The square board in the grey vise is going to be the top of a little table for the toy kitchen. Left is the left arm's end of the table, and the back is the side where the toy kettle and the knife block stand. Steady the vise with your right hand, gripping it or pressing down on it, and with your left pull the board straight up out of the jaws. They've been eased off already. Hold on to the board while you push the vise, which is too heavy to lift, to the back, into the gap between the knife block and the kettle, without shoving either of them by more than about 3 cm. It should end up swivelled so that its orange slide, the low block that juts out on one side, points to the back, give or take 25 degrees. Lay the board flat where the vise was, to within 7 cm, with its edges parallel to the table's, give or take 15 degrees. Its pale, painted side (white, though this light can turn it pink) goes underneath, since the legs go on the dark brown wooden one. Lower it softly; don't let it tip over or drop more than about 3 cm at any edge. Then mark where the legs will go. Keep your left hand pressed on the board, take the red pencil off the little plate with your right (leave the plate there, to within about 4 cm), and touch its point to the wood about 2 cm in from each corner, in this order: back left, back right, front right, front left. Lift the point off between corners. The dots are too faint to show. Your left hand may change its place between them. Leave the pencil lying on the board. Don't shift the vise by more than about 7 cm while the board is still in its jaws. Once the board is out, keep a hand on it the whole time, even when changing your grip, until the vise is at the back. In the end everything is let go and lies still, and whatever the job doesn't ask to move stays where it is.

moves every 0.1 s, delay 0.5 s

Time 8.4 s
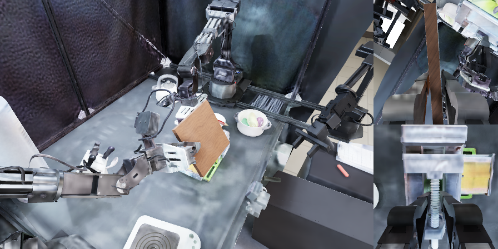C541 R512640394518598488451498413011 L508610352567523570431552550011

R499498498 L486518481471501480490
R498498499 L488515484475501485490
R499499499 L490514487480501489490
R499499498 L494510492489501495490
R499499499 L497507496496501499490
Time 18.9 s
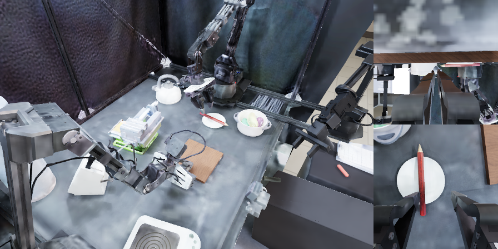C541 R522648436522594475434495425045 L506659377560543567426499567000

L496517492496501503500
L495517493496500504500
L495515494497500503500
L496515493497501503500
L496515493497501503500
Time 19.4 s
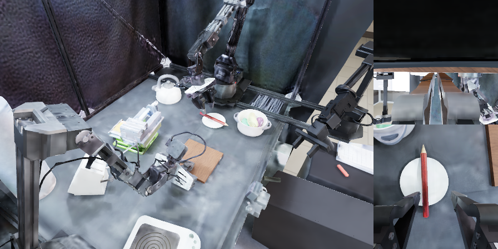C541 R523649437524594476434497425045 L507660378561541568426499567000

L496514493497501503500
L496514493497501503500
L496515493496500503500
L496515493496500503500
L496515493496500504500
L495515493496500503500
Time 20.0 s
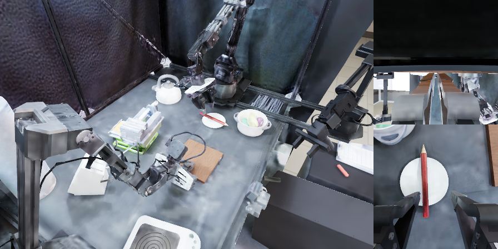C541 R523649437524594476434497425045 L508660378561540568426499567000

L495515493496501503500
L496516493497501504500
L496515493497500503500
L496515493496500503500
L497514493497501503500
L496515493497501504500
R508505497 L496514493497501504500
R516510495500498500500 L496515493496501504500
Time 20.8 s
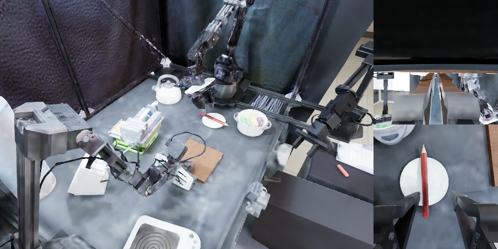C541 R523649437524594476434497425045 L508660378561540568426499567000

R526516492501497500500 L496515493496501503500
R531522490501496499500 L495516493496501504500
R522526493 L496515493497501503500
R510527496 L495515493497500503500
R501521499500502500492 L496515493497500503500
R500515500500501500492 L495515493496500503500
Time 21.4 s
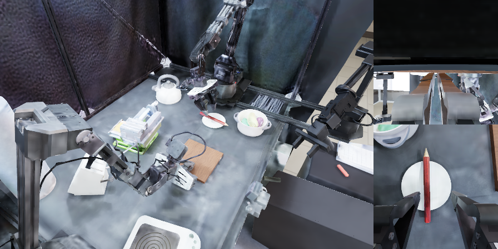C541 R526651436524594476436497423045 L508660378561540568426499567000

R501508500500501500493 L496514492496501503500
R501504501 L496514492497501504500
L495516493496501504500
L495516493496500504500
L495515493496500504500
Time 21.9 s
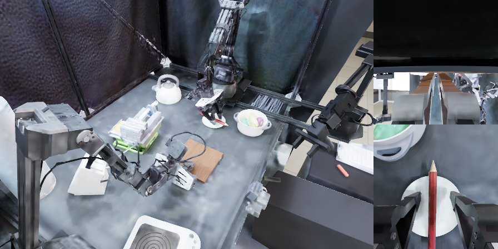C541 R533661433526594477438498422040 L508660378561540568426499567000

L495515492496501503500
R500500500500500500486 L495516492496501504500
R500500500500500500486 L496515493497500503500
R500500500500500500492 L496515493497500503500
L496515492497501504500
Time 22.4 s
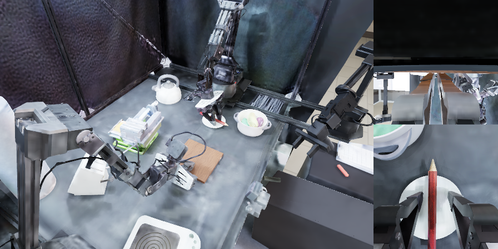C541 R533662433526594477438498422036 L508660378561540568426499567000

L496514492497501504500
L495515492497501503500
R500500500500500500487 L495515492497501504500
R500500500500500500487 L496515493496501504500
R500500500500500500493 L495516493496500504500
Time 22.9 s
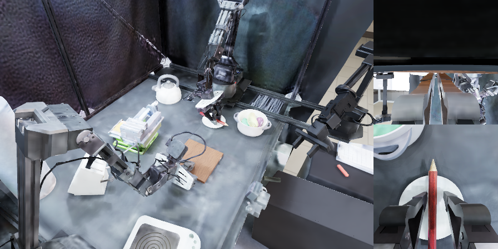C541 R533662433526594477438498422022 L508660378561540568425499567000

L495515493496501504500
L495516492497501503500
L495516492497501503500
R500492500500500500490 L495515493496500503500
R500484500500500500490 L495515492496500504500
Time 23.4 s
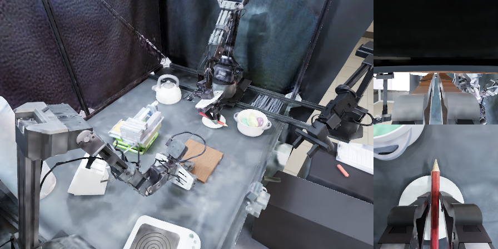C541 R533662433526594477438498422010 L508660378561540568426499567000

R497475497500499501491 L495515493496500504500
R492468492499498503491 L496515492496501503500
R480470480489489515491 L495515492497501503500
R471474470479481526491 L495515492497501504500
R465478463476477532491 L495516492496500504500
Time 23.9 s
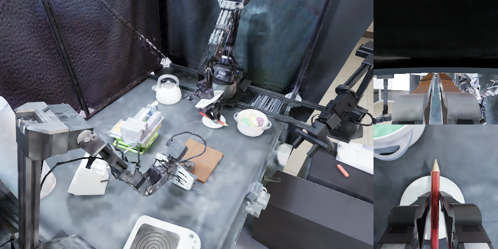C541 R534661434526594478437499422009 L508660378561540568426499567000

R464479461477477533491 L494515492496500504500
R466481463481478533491 L495516492496501504500
R468481464483478533491 L495515492497501503500
R470481466486478533491 L495515492497501503500
R471482466488479533491 L494515493496500504500
